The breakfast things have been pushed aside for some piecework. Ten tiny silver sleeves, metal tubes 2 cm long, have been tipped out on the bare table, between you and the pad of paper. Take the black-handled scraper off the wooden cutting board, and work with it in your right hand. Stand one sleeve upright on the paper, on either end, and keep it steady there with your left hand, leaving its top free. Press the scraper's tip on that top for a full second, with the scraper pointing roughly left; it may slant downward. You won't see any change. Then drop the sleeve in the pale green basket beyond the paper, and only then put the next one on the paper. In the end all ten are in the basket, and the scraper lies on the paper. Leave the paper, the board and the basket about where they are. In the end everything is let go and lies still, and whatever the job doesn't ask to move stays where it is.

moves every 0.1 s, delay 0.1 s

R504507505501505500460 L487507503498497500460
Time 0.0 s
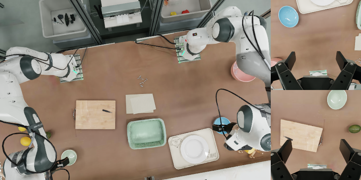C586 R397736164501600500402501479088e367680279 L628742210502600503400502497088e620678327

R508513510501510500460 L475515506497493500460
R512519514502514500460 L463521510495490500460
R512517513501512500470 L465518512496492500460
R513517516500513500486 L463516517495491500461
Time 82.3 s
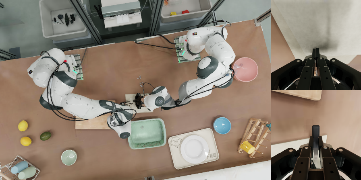C586 R480833244492582557488443581012e405706261 L499843248453588502504504400004e609713283

R520502501 L514505496496502497497
R519505502 L514505496496502497497
R517506501 L514505496496502497497
R515508500 L514505496496502497497
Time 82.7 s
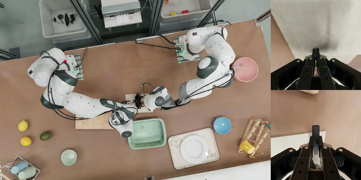C586 R482833245492583556488444582012e406706261 L499843248453588502504504400004e609713283

R513511499 L514505496496502497497
R512513499502502498490 L514505496496502497497
R512514498502502498490 L514505496496502497497
R512513498 L514505496496502497497
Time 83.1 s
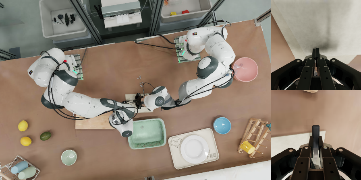C586 R482834246492582556488443581012e407707261 L499843248453588502504504400004e609713283

R511511498 L514505496496502497497
R511508498 L514505496496502497497
R512507497 L514505496496502497497
R512507497 L514505496496502497497
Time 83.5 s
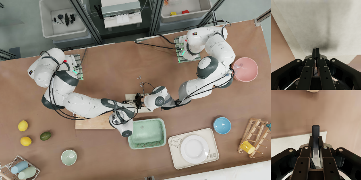C586 R482835246492582556488443581012e407707261 L499843248453588502504504400004e609713283

R512507497 L514505496496502497497
R510506497 L514505496496502497497
R508505498 L514505496496502497497
R506503499 L514505496496502497497
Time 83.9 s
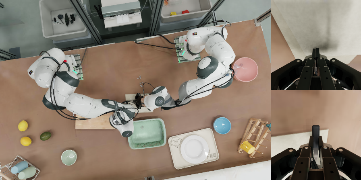C586 R484836246493582557488443581012e407708260 L499843248453588502504504400004e609713283

R503500499 L514505496496502497497
L514505496496502497497
R498497500 L514505496496502497497
R497497501 L514505496496502497497
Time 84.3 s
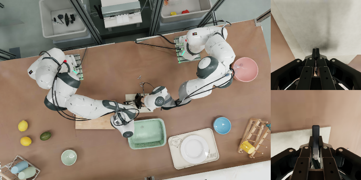C586 R486837245495582557488442581012e408710259 L499843248453588502504504400004e609713283

R497498501 L514505496496502497497
R497498502 L514505496496502497497
R497498502 L514505496496502497497
R497498502 L514505496496502497497
R497498501 L514505496496502497497
R497498501 L514505496496502497497
R497498501 L514505496496502497497
R497498501 L514505496496502497497
R497498501 L514505496496502497497
R497498501 L514505496496502497497
R497499501 L514505496496502497497
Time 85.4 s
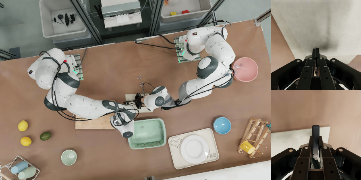C586 R486836245495581558488442581012e408710259 L499843248453588502504504400004e609713283

R497500501 L514505496496502497497
R498502501 L514505496496502497497
R500504500 L514505496496502497497
R502506499 L514505496496502497497
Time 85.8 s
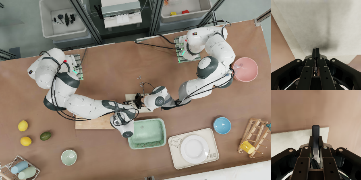C586 R485836246494581558488442580012e408710259 L499843248453588502504504400004e609713283

R503508499 L514505496496502497497
R503508499 L514505496496502497497
R503508498 L514505496496502497497
R502507498 L514505496496502497497
R501507497 L514505496496502497497
R501507497 L514505496496502497497
R502507497 L514505496496502497497
R502507497 L514505496496502497497
R502507497 L514505496496502497497
R502507497 L514505496496502497497
R503506497 L514505496496502497497
R503506498 L514505496496502497497
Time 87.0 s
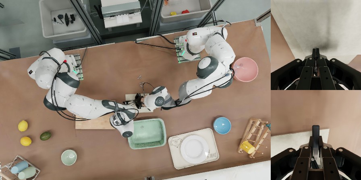C586 R484837246494581558488442580012e408710259 L499843248453588502504504400004e609713283

R503504499 L514505496496502497497
R503504499 L514505496496502497497
R503503499 L514505496496502497497
R503503499 L514505496496502497497
R503503499 L514505496496502497497
R503503499 L514505496496502497497
R503503499 L514505496496502497497
R503503499 L514505496496502497497
R503502499 L514505496496502497497
R503502499 L514505496496502497497
R503502499 L514505496496502497497
R499496498 L513502496496502497497
R495489497 L513499495496502497497
R482484494 L516485494493506498497
R470480490 L519471492491510498497
R458479487 L523462482489515499497
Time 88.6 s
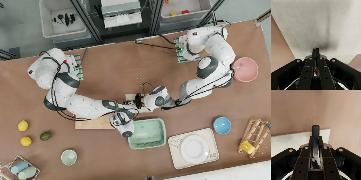C586 R484837244494582557488442581012e407709259 L499842248453588502501502400004e611712284

R449479489 L527456471487517499497
R450479493 L528460465487517499497
R451479496 L527466460486517500497
R452479498 L524471457486518500497
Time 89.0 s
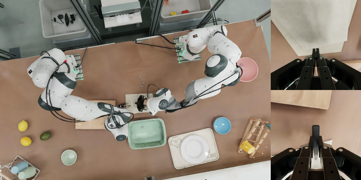C586 R472836239495582557488443581012e403705259 L505830241452588502486494401004e620709285

R453480498 L520474455486518500497
R464482501 L516475451487519501497e520506498
R475483504 L513475449487519502497
R484485507 L511476450488518503497
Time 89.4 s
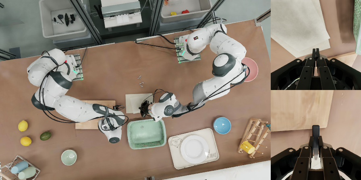C586 R463834237495582558488442581012e399702260 L512823230453589500469483406004e627709286

R489486507 L510479449489518503497
R490487507 L509481448489518504497
R491487506 L509484447489517504497
R492488506 L507489445489517504497
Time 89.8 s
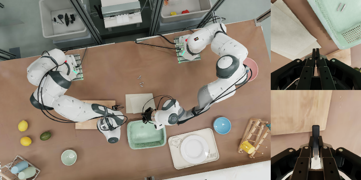C586 R462833237494582558488442581012e398700260 L515817217452588500454475415004e631712284

R493490504 L507494443489517503497
R495493503 L506498440488517503497
R498497501 L504500452490513502497
R500501500 L502509452489513502497
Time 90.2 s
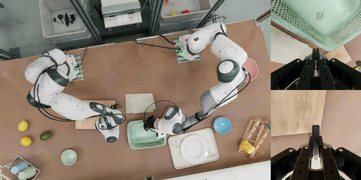C586 R460830238495582557488443581012e396698262 L518815204449586500443467425004e633719280

R501503500 L501517453488515501497
R501503499 L501520453488515501497
R502503499 L501530455488515501497
R502503499 L502540459487515501497
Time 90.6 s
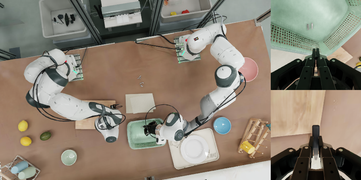C586 R460830239495582557488443581012e396697262 L519818196447585501436461434004e633727277

R502503499 L502538467488513500497e485535487
R502503499 L501528475479528499497e490528491
R502502498 L501515480468544498497
R502501498 L501504483460556498515
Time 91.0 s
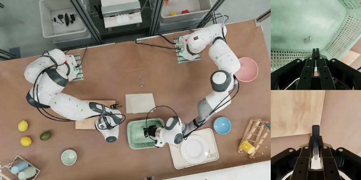C586 R460831239494582558488442581012e396698262 L518829191446584501422450461004e631737273

R502500497 L502499485457561498515
R502500497 L504498487456563498515
R502500498 L505500488456564498500
L502489495466549501500
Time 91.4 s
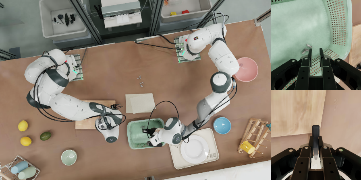C586 R461831238495582557488442581012e396698262 L518828189447585500421451537019e632741273

L497476501477534504500
L495467506484523505500e514494504
L495467518486520506500e520489506
L495471529486520506500
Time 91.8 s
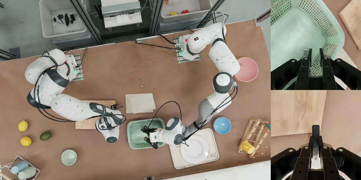C586 R461831238495582558488442581012e396698262 L515820191442581502440455566019e636742273

L498479531489517505500
L500486536488517506500
L501491540487517507500
L501495537488515507500
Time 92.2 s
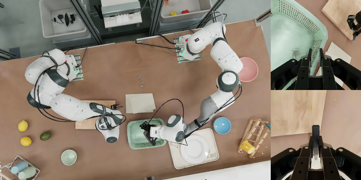C586 R461831238495581558488442581012e396698262 L512814201437578506455457579019e642741275

L501497541488515507500
L501499543487515508500
L501499542487515509500
L503501544487514510500
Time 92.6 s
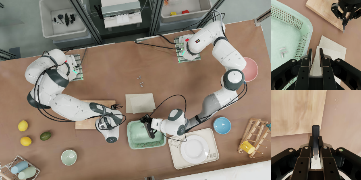C586 R461831238494582558488442581012e396698262 L512813214434574510470462587019e649741278

L506503545488513510500e534512514
L507505547488513511500e535513515
L506503535490510509500
L507506535489510508500
